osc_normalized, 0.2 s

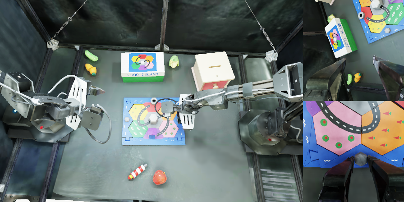R 38 -102 25, -2 22 -98, 100 8 0, 22. L 0 199 280, 47 -48 -74, -73 26 -63, 47. Camera -271 19 890, 41 1 -91, 5 -100 1

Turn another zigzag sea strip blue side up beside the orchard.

[0.003, -0.009, -0.011, 0.063, 0.003, 0.000, 1.00, 0.000, 0.000, 0.000, 0.000, 0.000, 0.000, -0.60]
